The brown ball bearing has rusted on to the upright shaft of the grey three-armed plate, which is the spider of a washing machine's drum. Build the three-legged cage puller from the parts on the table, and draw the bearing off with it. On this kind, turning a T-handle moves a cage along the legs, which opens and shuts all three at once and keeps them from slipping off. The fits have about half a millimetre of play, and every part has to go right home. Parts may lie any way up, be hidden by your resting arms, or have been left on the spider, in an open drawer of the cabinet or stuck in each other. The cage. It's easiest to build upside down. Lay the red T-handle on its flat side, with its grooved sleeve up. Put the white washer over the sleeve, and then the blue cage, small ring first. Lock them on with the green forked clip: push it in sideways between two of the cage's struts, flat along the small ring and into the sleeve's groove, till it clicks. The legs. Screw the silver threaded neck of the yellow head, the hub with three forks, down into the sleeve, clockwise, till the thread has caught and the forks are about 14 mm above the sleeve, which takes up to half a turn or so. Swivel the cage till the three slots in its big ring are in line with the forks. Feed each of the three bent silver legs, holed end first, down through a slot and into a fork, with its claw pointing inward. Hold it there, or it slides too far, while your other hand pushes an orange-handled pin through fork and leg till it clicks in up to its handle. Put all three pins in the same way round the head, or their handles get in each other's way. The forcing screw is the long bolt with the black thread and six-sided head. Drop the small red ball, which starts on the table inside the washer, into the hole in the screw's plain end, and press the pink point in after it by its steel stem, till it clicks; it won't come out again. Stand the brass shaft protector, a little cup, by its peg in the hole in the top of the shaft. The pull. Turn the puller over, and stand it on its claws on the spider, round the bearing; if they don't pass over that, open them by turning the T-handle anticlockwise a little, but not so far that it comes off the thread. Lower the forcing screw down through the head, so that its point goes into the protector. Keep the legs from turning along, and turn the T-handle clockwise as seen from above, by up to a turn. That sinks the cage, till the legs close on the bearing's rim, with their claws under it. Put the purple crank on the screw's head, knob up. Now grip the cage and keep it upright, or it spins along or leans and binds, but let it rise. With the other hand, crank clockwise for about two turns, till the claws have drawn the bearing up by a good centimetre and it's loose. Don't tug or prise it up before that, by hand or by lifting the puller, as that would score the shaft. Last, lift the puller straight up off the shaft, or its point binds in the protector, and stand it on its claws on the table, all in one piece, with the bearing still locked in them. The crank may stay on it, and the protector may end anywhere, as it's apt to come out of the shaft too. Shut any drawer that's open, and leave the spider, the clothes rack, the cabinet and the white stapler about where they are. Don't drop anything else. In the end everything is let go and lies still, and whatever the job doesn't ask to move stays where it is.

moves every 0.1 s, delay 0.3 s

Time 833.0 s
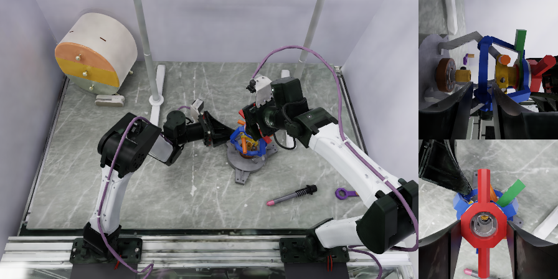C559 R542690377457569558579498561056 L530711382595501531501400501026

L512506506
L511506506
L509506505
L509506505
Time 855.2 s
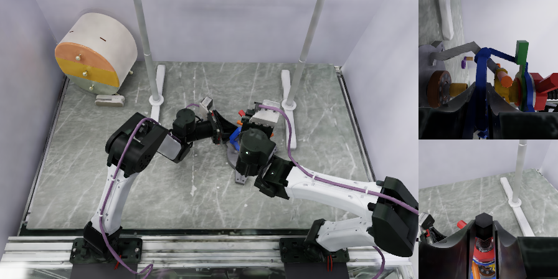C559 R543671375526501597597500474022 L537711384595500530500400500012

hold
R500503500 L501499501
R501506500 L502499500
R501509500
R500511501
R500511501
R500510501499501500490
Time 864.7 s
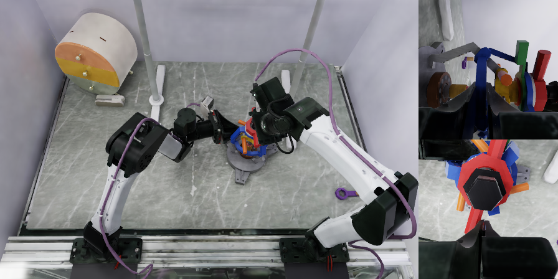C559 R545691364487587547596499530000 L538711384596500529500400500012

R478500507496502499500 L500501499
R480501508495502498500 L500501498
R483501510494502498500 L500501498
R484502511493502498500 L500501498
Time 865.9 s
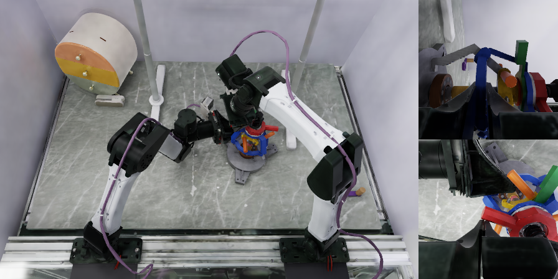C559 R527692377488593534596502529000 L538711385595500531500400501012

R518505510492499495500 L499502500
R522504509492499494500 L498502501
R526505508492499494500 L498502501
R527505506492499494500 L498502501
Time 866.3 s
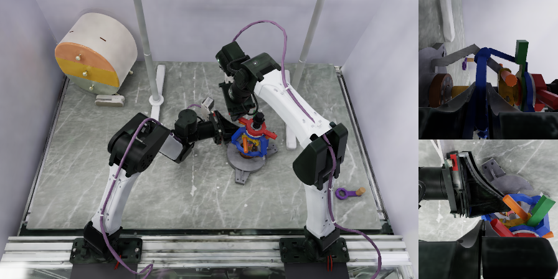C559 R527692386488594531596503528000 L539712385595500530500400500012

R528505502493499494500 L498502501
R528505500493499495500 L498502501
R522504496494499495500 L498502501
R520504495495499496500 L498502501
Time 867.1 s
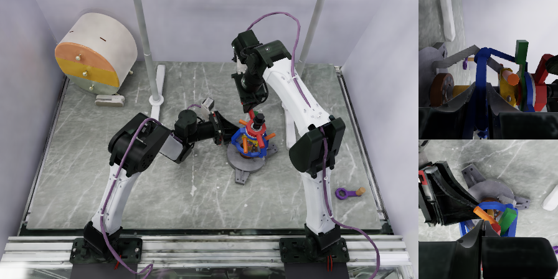C559 R537693393490596526596502528000 L539712384596500530500400500012

R514495493
R515494492501500498500
R517493492
R517492492
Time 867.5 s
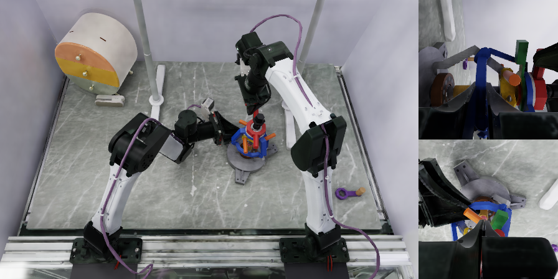C559 R540696393491597523596502528000 L539712384596500529500400500012

R515492492
R513493492
R511493492
R511493492
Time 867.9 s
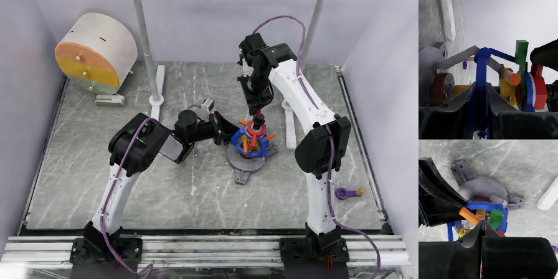C559 R542696393491597524596502528000 L539712384596500529500400500012

R511493492
R510493492
R510494492
R508495493
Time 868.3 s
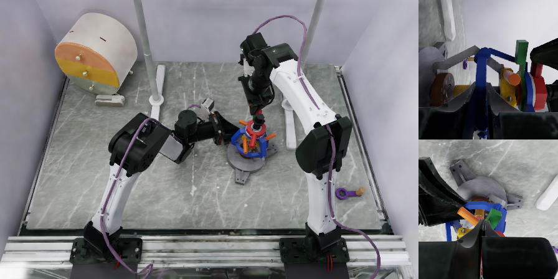C559 R543696393491597524596502528000 L539712384596500529500400500012

R506498494
R504501496
R502503497
R501503498
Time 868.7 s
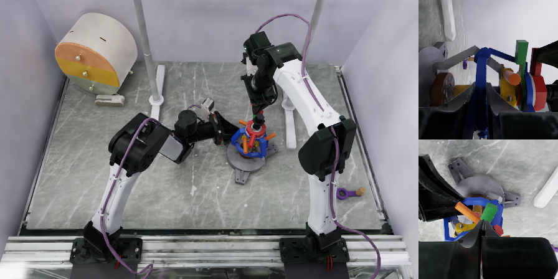C559 R544693392491596526596502528000 L539712384596500529500400500012

R501503498
R500503498
R500503498
R500502498
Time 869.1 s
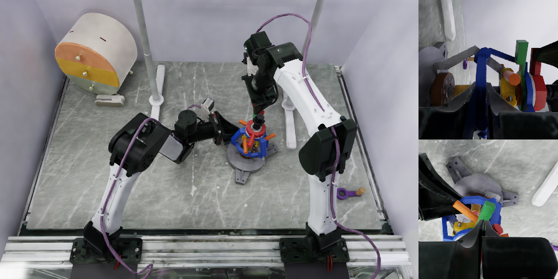C559 R545693392492596526596501528000 L539712384596500529500400500012

R499502499
R499502499
R499502499
R499502499
R499502500
R499502500
R499502500
R499502500
R499502500
R499501501 L499501501499500500490
R500500501
R503500500
R506500500 L500501501
R508500499501500501500 L500502501
R508499500
R509495501503500502500
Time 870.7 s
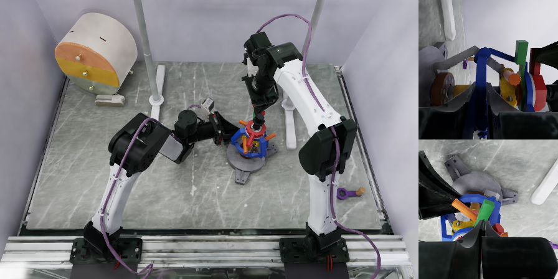C559 R545694391493597524596500528000 L539712384596500529500400500012

R508488503506500503500
R508486502507499504500
R507486502506499503500
R508487501506499503500
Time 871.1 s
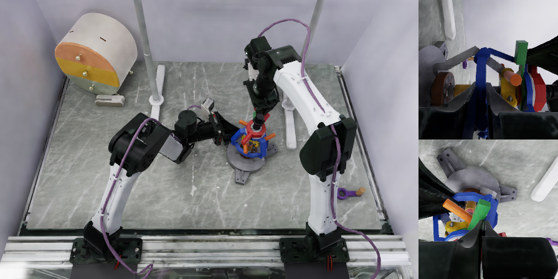C559 R547697390495598521596499528000 L539712384596500529500400501012

R507488502506499504500 L501502501
R508489500507499504500
R505488502507500504500
R504487503507500504500
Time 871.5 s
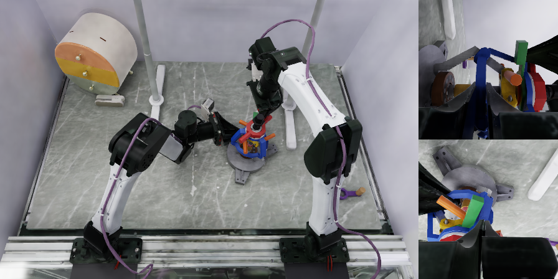C559 R550696389495597522596499528000 L538713384596500529500400501012

R503487503508500504500
R504489502508499504500
R504489502507499504500
R504488501507499504500 L500501501
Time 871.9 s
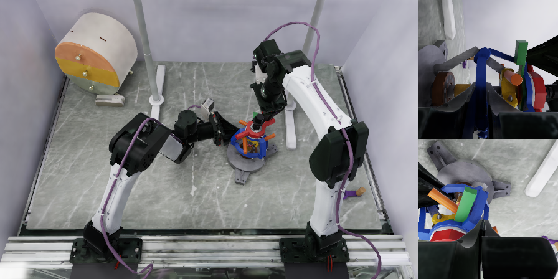C559 R552696387495597523596499528000 L538713384596500528499400501012

R504489501507500504500 L500501502
R505490498507500504500 L500502502
R503489500506500504500 L499502502
R504489499506499504500 L500502502
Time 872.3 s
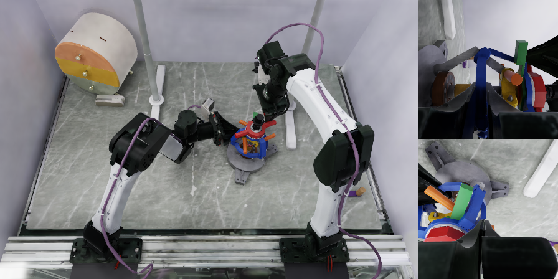C559 R554696386494596526596499528000 L538713384596500528499400501012

R504490498506499504500 L500502501
R504491496506499504500
R503490497505499504500 L500502502
R503491495504500503500 L499502502
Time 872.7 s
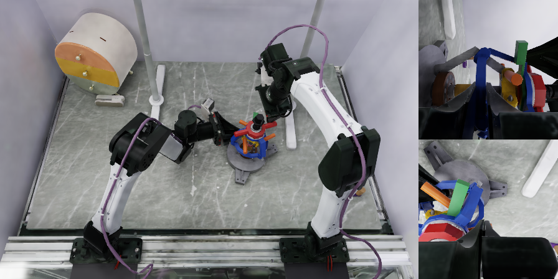C559 R555696385493596529596499528000 L538713384596500528499400501012

R503492492504499503500 L499502502
R503493490504499503500 L500502502
R503493490502499503500 L500502501
R500500500500500500500 L500500500500500500490
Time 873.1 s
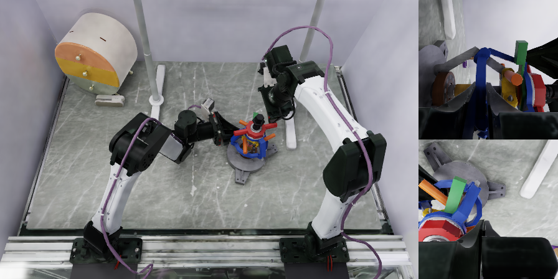C559 R556695385492594533596499528000 L538713384596500528499400501012

R500500500500500500500
hold
hold
R499498499498499501500
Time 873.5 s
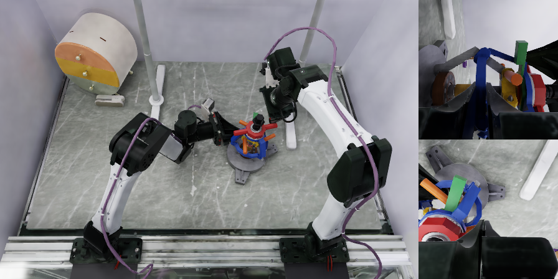C559 R556694384491593536596499527000 L538713384596499528499400501012

R498496498497499501500
R499496495
R500496493499499502500
R501496491
R502496488501499502500
R503496485501499502500
R503496483501499502500
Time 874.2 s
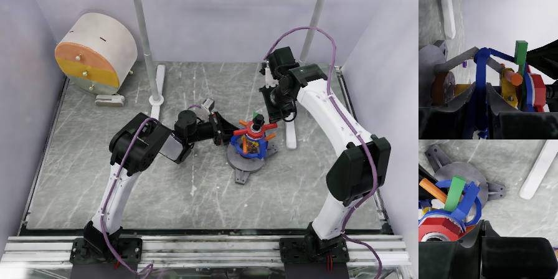C559 R556694384491593535596499527000 L538713384596499528499400501012

R503496481500499502500
R503496479
R503497477499499501500
R503498475
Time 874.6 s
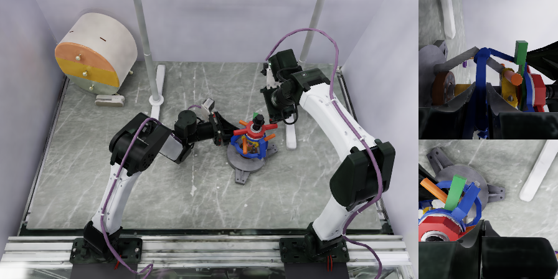C559 R557694384489591540596499527000 L538713384596499528499400500012

R502499474498499501500
R502500473497499500500
R501502472496499500500
R500504471495499500500
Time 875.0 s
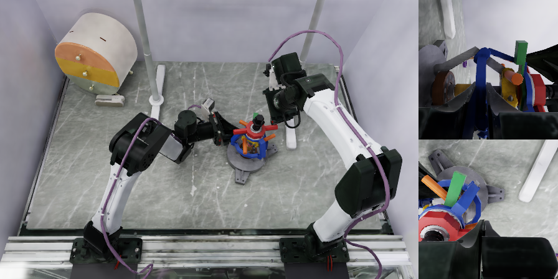C559 R557693383488589544596499527000 L538713384596499528499400500012

R499505470494498500500
R498506468493498501500
R497507466492498501500
R496508465492498501500
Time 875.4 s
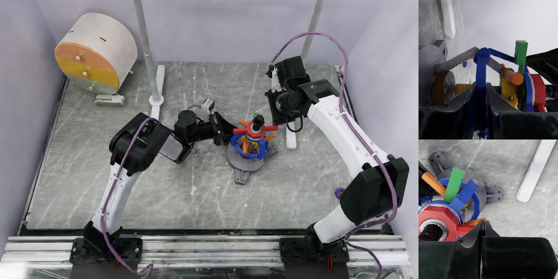C559 R558691382488586549596498527000 L538713384596499528499400500012

R494509464491498501500
R493510462490498501500
R493512463489498501500
R500500500500500500500
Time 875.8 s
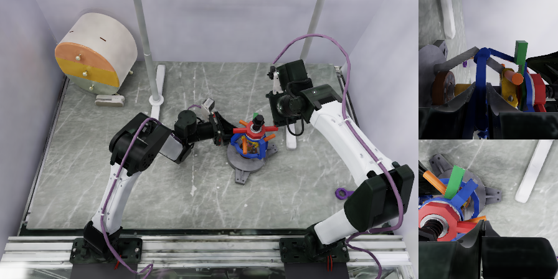C559 R558690380489584553596497526000 L538713384596499528499400500012

R500500500500500500500
R495490514507500503500
R493487513508500504500
R493487513508500504500
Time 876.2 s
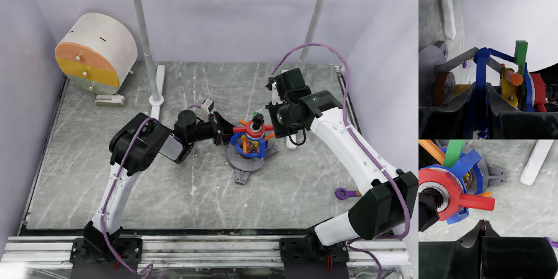C559 R559693371491589545596496528000 L538713384596500528499400501012

R497483512508500504500
R501480510508500504500 L499500500
R507469507508499504500
R513458505508499504500
R519467501509496505540
R523483497509492506540
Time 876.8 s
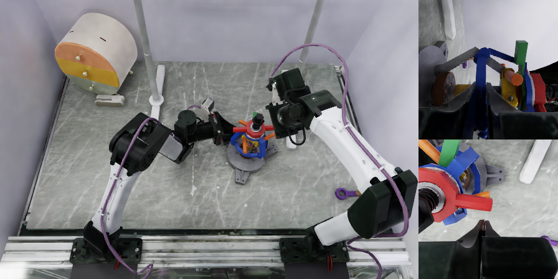C559 R560693371492589544596495527000 L538713384596500528499400501012

R526503491507488506540
R525514491506485506526
R522515497508483506522
R520513502511482507513
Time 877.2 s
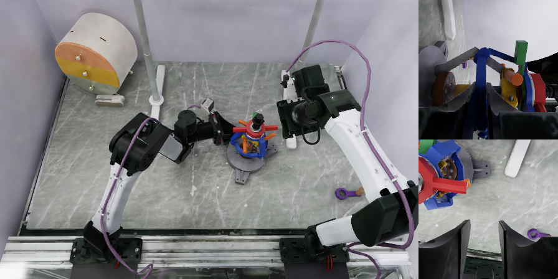C559 R570688368493589546596494527039 L538713384596500528499400501012

R520511504512482507500
R521510505513481506500
R521511506513481506500
R522512506513480505500
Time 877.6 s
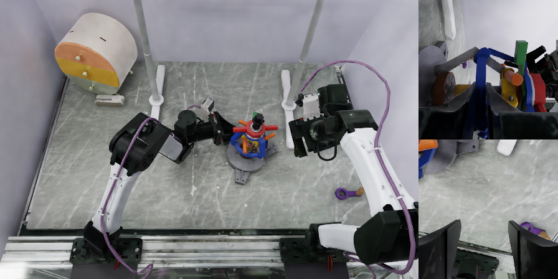C559 R582697359488591540594497535063 L538713384596500529499400501012

R523513505514480505500
R523513505514480505500
R524513505514479504500
R525513505514479504500
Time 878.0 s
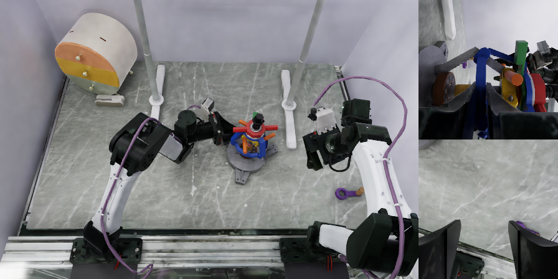C559 R592705354480590538590501544063 L538713384596500529499400501012

R526516504513479504500
R526518501512480504500
R523517501511481503500
R519513502511482503500
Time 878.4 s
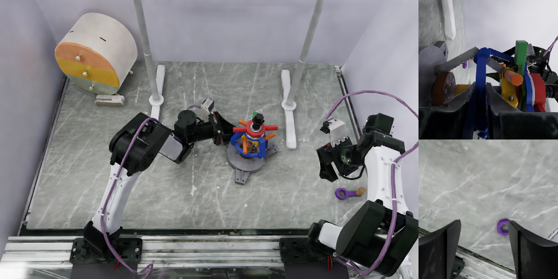C559 R604712350473588538584502555063 L538713384596500528499400501012

R515510505511484503500
R508506507511487503500
R504505509511490502500
R501505511510493502500
